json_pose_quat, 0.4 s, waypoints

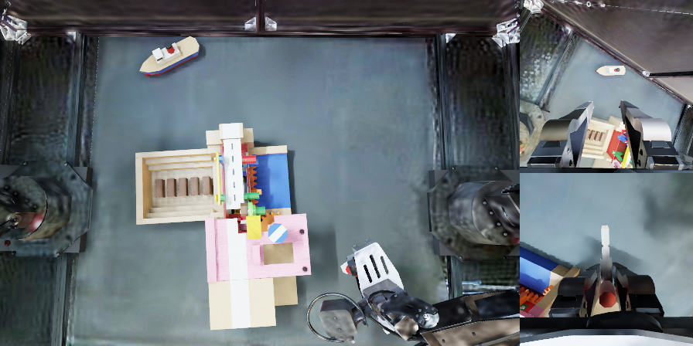R -101 -184 105, 20 18 -96, -88 -39 -26, 13. L 196 361 394, 44 -24 -86, 39 -81 43, 32. Camera 0 1 699, 12 0 -99, 1 -100 0
{"right": {"position": [-0.101, -0.184, 0.105], "rotation": [0.133, -0.832, 0.537, -0.037], "gripper": 0.013}, "left": {"position": [0.196, 0.361, 0.394], "rotation": [0.180, 0.933, 0.247, 0.188], "gripper": 0.032}}

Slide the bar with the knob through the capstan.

{"right": {"position": [-0.084, -0.183, 0.110], "rotation": [0.123, -0.733, 0.669, -0.024], "gripper": 0.000}}
